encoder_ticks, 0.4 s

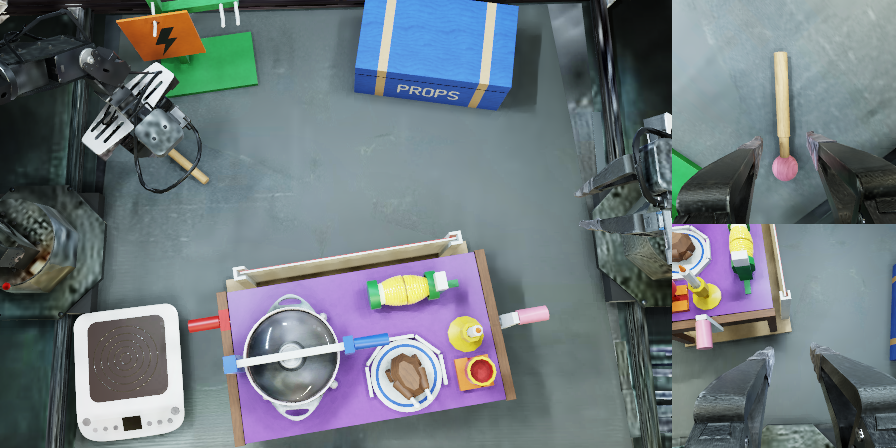R joints 3 -62 47 -2 60 2, -6 -268 272, -2 70 -71, 100 3 1, 28. L joints 52 -10 48 -20 53 105, 162 279 62, -18 -21 -96, -76 66 0, 35. Camera -163 12 949, 21 1 -98, -2 -100 -1
2079,1337,2578,2028,2732,2073,28,2636,1939,2593,1822,2646,3237,35

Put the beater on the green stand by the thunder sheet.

2079,1337,2578,2028,2732,2073,28,2619,1982,2623,1799,2572,3257,35
